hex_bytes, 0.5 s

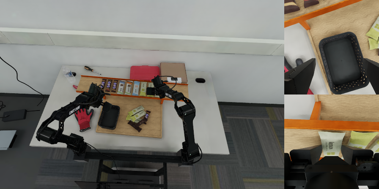R 154 1033 630, 5 85 52, -100 2 6, 44. L -255 960 482, 18 91 38, 91 0 -43, 64. Camera 1213, 2 86 50, 100 -3 0

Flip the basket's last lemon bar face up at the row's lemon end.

7FF7FF8008037F780543D8008008008008008002E3
